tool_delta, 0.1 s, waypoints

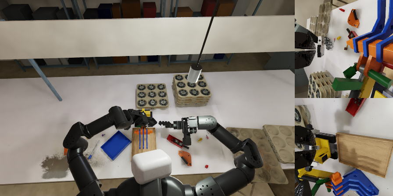R 148 970 530, -51 78 37, -86 -46 -23, 10. L 63 926 536, 72 67 18, -26 1 97, 0. Camera 1258, 0 77 64, 100 0 0

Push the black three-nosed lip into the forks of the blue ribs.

R500501500500500500490 L499500511500500500524
